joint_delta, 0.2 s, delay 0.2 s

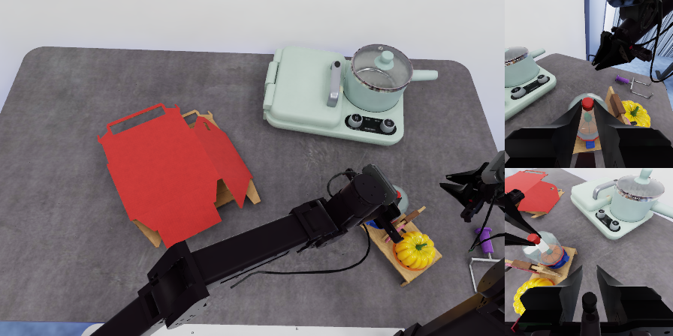R joints -43 104 85 -66 -49 -87, 344 -452 145, 54 52 -67, 70 -72 0, 25. L joints -63 141 125 -8 0 0, 310 -322 150, 40 -82 -41, -90 -44 0, 19. Camera 0 2 850, 48 -4 -88, -2 -100 3

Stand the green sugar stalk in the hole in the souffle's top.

R500500500500500500501 L500496473532500500481
